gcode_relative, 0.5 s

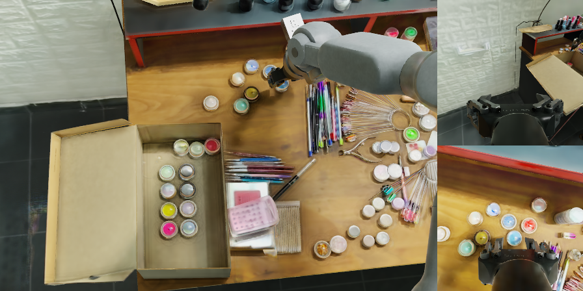R 620 -193 27, 23 4 -97, 15 -99 0, 48. L 296 595 266, 72 -37 -59, -46 -89 -1, 102. Camera 94 63 1201, 32 -6 -95, -18 -98 0

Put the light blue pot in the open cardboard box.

T1 G91 G1 X0.3 Y0.1 Z-10.0 A0.0 B-0.1 C0.0 S48.6
